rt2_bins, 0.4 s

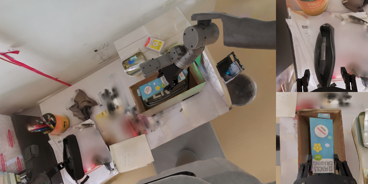R 358 -48 209, -5 54 -84, 100 8 -1, 48. L 210 508 124, 31 3 -95, 10 -99 0, 72. Camera 156 -52 883, 29 15 -95, -32 -92 -24

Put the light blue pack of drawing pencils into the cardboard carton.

0 122 128 87 128 128 128 239 129 127 99 128 128 128 0
